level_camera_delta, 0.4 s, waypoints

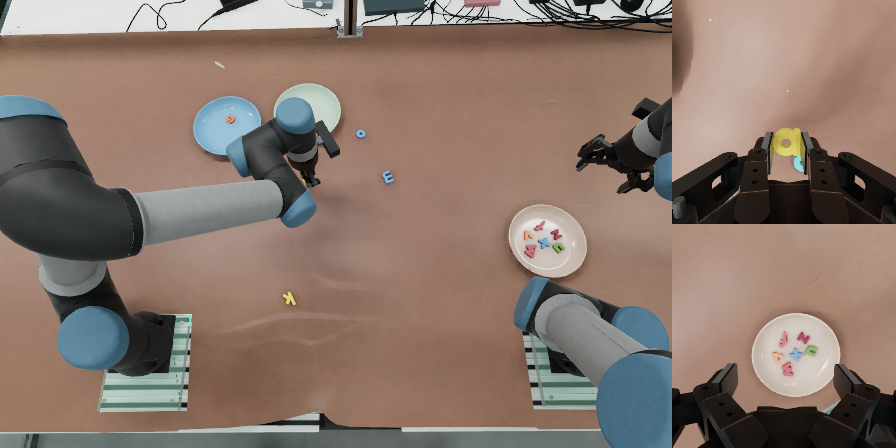R 554 791 380, -1 100 0, 82 0 -58, 85. L -95 978 477, 0 100 0, 47 0 -88, 24. Camera 1046, -2 94 33, 100 2 0

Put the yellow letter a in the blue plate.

R500500500500500500499 L365480587500485500476
